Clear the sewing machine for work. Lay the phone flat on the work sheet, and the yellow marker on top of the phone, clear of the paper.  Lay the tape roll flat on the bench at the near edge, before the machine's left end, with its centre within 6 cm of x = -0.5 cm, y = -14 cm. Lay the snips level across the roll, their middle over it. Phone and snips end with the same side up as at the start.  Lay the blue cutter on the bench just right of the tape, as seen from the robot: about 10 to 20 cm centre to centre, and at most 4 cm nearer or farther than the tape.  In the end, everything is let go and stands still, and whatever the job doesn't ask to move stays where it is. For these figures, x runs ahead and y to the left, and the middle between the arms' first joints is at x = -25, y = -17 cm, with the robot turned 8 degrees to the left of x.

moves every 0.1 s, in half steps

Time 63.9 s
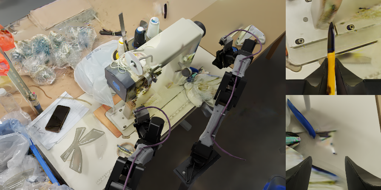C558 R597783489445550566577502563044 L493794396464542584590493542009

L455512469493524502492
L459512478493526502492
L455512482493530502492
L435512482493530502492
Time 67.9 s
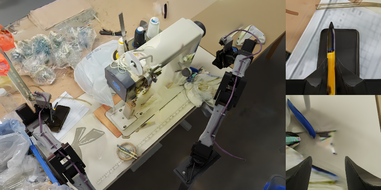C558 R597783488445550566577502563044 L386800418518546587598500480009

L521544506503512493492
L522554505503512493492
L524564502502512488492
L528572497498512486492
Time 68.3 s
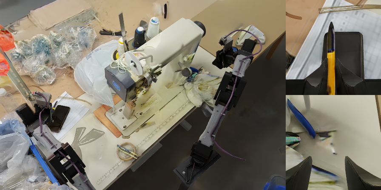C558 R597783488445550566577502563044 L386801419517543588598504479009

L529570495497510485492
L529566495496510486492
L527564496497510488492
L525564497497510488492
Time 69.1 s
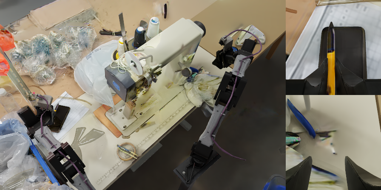C558 R597783488445550566577502563044 L386806419518544588598503479009

L527548496497510488492
L527546496497510488492
L527546496498510486492
L524540496499508489492
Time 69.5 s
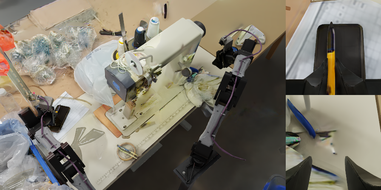C558 R597783488445550566577502563044 L387810419521544587597500476009

L518524497499506492492
L510506500
L504500501
L502500501
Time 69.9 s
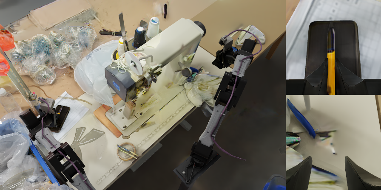C558 R597783488445550566577502563044 L389812418524543587597497474009

hold
hold
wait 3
L499500502500498500536
L499500502500498500536
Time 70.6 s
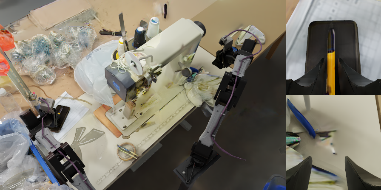C558 R597783488445550566577502563044 L389812419524543587597497474018

L500500500500498500526
hold
hold
hold
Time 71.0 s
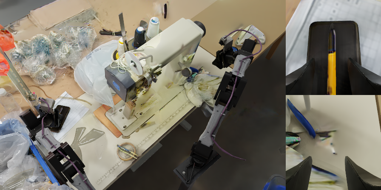C558 R597783488445550566577502563044 L389812419524543587597498474044

hold
R490508503498496499484
R482514506498492496484
R462528513496482492491 L497474500
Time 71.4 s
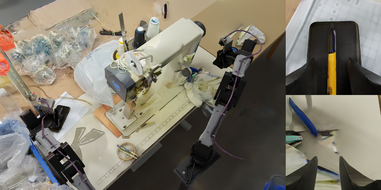C558 R596785488443552564577504564029 L389812419524542587597498474044

R442540525497472488500 L493448502
R428548532499466482500 L490418497
R427548534502464478500 L484394498505500507500
R452532528505472481500 L479394504511500512500
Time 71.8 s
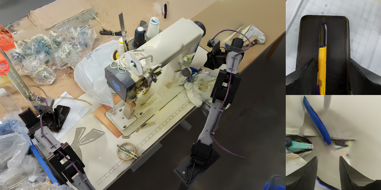C558 R584793490437558552565504576029 L391810416527547584596489475044

R463530527507474482500 L472376500515500517500
R466532527507474482500 L469366488515500517500
R474526523506480487500 L468372492518500519500
R475530518504482488500 L472374500521502522500
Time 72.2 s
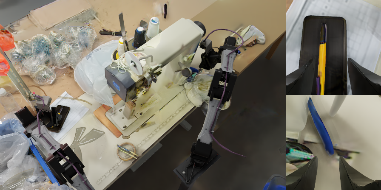C558 R578798492435561544557501582029 L390804414526548584596487477044

R479530517503482490500 L488388503519504521500
R486526517505484491500 L504402501518504517500
R488524516506486492500 L515414497516504515500
R488518511505490494500 L518422497513504513500
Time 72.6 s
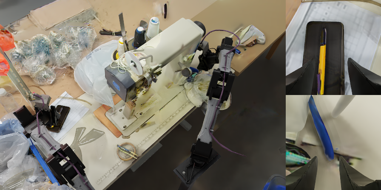C558 R577802493434563540552500586029 L391798412525546585597491477044

R490510510504492495500 L517428498511504512500
R490508510504492495500 L513432500511502512500
R490508510504492495500 L513434503511502512500
R490510510502492497500 L515434504511504512500
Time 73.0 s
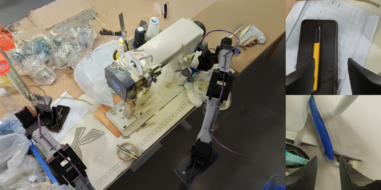C558 R576803494433564539550499587029 L393797410525547585597491477044

R490510510502492497500 L516432505511504512500
R490510510502494497500 L513432506511502512500
R490508510502494497500 L507434508511502512500
R491504508502496497500 L503438510511502512500
